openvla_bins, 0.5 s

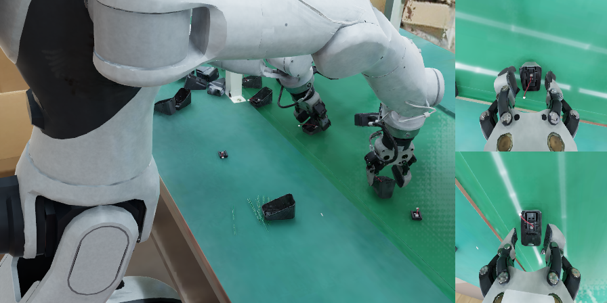R 341 64 1151, -2 74 67, 99 -6 10, 56. L 233 -80 1380, 40 57 72, 60 43 -67, 55. Camera 696, 0 -84 -54

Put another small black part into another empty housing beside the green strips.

133 107 106 132 133 130 80 128 104 112 128 128 128 119
